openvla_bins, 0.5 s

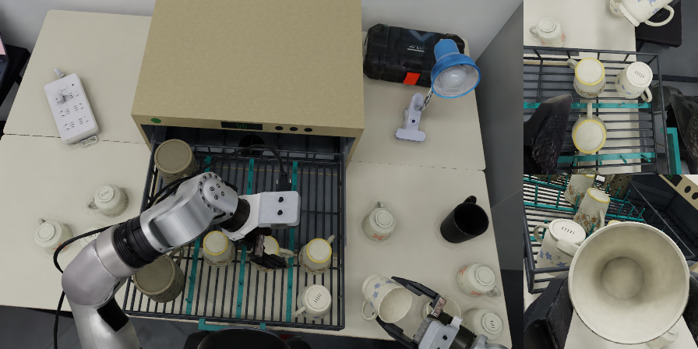R 213 209 722, -78 -42 47, 44 -90 -7, 66. L 37 107 680, 67 45 58, -10 84 -54, 71. Camera 958, 0 -40 -92

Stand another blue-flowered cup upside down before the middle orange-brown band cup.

102 106 85 189 94 115 156 134 118 81 97 195 132 219
